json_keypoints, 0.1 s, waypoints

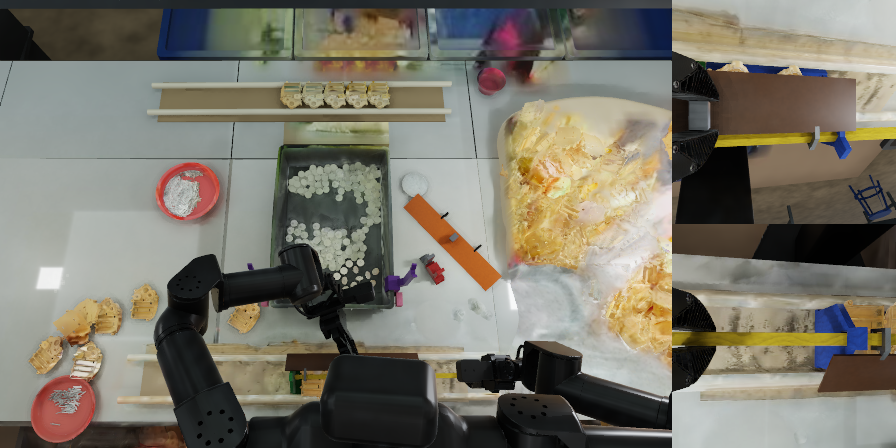R 132 -292 91, 0 25 -97, 100 1 0, 12. L 176 11 99, -64 -39 -66, -71 0 70, 26. Camera 74 59 1389, 35 0 -94, 0 -100 0
{"right": {"points": [132.6, -322.2, 206.7, 115.9, -291.9, 90.7, 148.1, -291.6, 90.6]}, "left": {"points": [253.1, 58.4, 177.5, 159.4, 11.2, 114.9, 192.1, 11.2, 82.8]}}

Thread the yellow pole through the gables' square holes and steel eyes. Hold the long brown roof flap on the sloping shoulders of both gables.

{"right": {"points": [131.8, -316.6, 206.6, 121.4, -285.6, 90.7, 141.4, -285.5, 90.7]}, "left": {"points": [253.2, 58.5, 177.6, 168.8, 11.5, 105.7, 183.1, 11.5, 91.7]}}
